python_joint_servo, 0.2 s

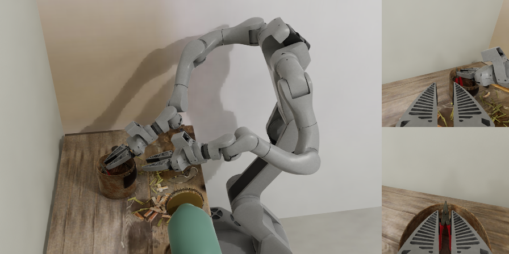R joints 11 -5 -124 -74 113 16 -42, 724 144 143, 83 29 -47, 32 -95 -1, 27. L joints 88 25 -28 -139 -24 59 -27, 554 298 253, 86 -29 -41, -32 -95 -1, 39. Camera 521 1570 1289, -8 -82 -56, -99 10 0
right.servo_j([0.185, -0.090, -2.157, -1.292, 1.971, 0.287, -0.740])
right.gripper.move(0.027)
left.servo_j([1.534, 0.429, -0.484, -2.419, -0.427, 1.025, -0.463])
left.gripper.move(0.039)

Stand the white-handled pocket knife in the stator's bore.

right.servo_j([0.192, -0.102, -2.154, -1.323, 1.964, 0.291, -0.757])
right.gripper.move(0.028)
left.gripper.move(0.040)
